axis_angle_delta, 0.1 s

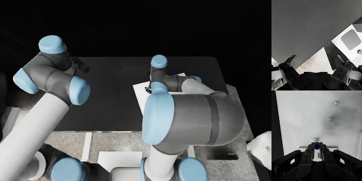R 461 -137 71, 0 -1 -100, 28 -96 1, 12. L 326 253 288, -4 2 -100, -66 -75 1, 85. Camera -81 -32 942, 54 1 -84, 0 -100 -1

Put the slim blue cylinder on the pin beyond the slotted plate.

right position: -0.3 0.2 -0.1; rotation: 0.08 0.93 0.37 0.2; gripper: 0.0
left position: 0.0 0.0 0.0
